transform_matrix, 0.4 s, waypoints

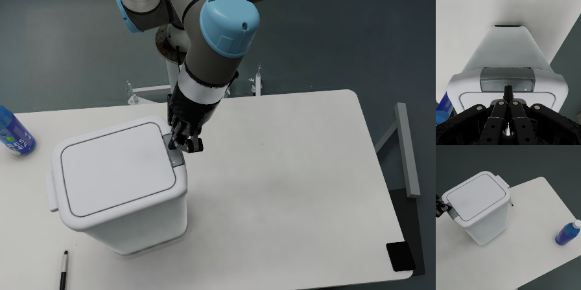R 572 249 353, 23 -26 -94, 75 66 0, 0. Camera 849 441 979, -43 -16 -89, -37 93 1
matrix: -0.621 0.750 0.228 0.572 0.704 0.662 -0.257 0.249 -0.343 0.001 -0.939 0.353; gripper: 0.000

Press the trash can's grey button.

matrix: -0.623 0.749 0.227 0.572 0.703 0.663 -0.258 0.249 -0.344 -0.001 -0.939 0.348
